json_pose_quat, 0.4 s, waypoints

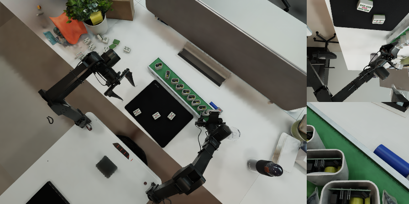R 556 -244 60, 61 55 -57, 66 -75 -2, 65. L 304 147 271, 4 -74 -67, 100 6 -1, 87. Camera 208 -118 1071, 18 16 -97, 68 -74 0
{"right": {"position": [0.556, -0.244, 0.060], "rotation": [0.170, -0.831, -0.309, -0.430], "gripper": 0.065}, "left": {"position": [0.304, 0.147, 0.271], "rotation": [0.293, 0.623, 0.667, -0.284], "gripper": 0.087}}

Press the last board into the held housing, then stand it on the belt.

{"right": {"position": [0.521, -0.263, 0.129], "rotation": [0.167, -0.832, -0.306, -0.432], "gripper": 0.088}, "left": {"position": [0.303, 0.147, 0.271], "rotation": [0.298, 0.623, 0.667, -0.279], "gripper": 0.088}}
